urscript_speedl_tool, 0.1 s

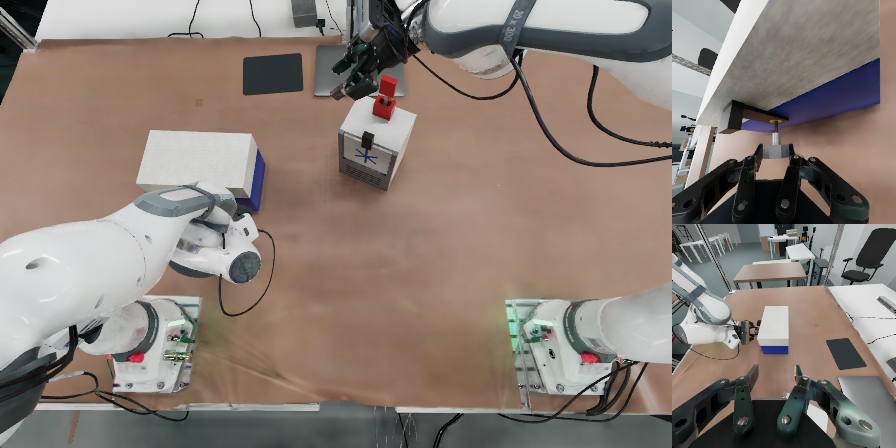R -10 542 478, -71 70 0, 3 3 100, 58. L -394 863 299, -59 63 51, 72 70 -4, 40. Camera 933, -2 95 31, 100 2 0

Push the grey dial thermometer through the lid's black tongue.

speedl(in_tool([0.000, 0.000, 0.000, 0.00, 0.00, 0.00]), a=5) # right
rq_move(81) # right
speedl(in_tool([0.030, -0.002, 0.011, 0.00, 0.00, 0.00]), a=5) # left
rq_move(253) # left
